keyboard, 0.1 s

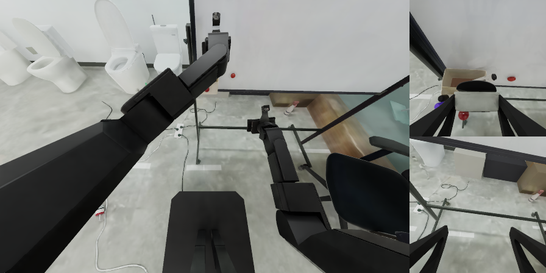R 284 501 390, 3 53 85, 99 -12 3, 84. L 44 263 553, 3 59 81, 100 -4 0, 54. Base. Camera 1337, 0 87 50, 100 0 0

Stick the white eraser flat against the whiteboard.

R> a2 r8 s1 q3 j1 L> a1 r6 s5 e3 x41
